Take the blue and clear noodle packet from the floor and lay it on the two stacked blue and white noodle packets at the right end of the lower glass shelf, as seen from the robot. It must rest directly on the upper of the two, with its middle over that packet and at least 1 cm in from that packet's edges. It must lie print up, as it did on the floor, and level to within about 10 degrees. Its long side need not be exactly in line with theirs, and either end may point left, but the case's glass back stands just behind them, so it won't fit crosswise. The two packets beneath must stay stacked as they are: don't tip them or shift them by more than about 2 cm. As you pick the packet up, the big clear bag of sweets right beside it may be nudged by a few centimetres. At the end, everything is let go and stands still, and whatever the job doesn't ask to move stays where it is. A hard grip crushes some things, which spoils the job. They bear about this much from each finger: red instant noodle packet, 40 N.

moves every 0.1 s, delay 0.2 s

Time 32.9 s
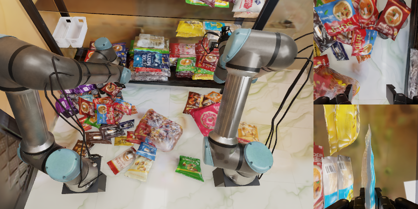C560 R603688497514517598503401516020 L455736429521598498509500600060

R515530531
R510527520
R506523512
R503515506
R501509503
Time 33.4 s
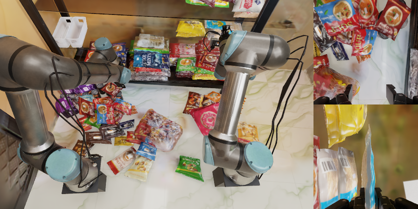C560 R608695508514515598502401514020 L455736429521598498509500600060

R500505501
R500502500
hold
hold
R499501500501500500516
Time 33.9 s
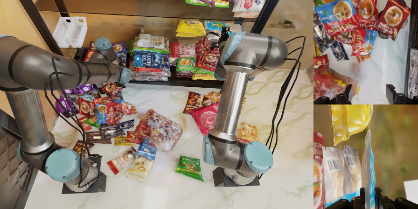C560 R609699510514514598502401514020 L455736429521598498509500600060

R499502500502500500516
R499502500502500500532
R500503500503500500532
R500502500502500500532
R500501500501500500518
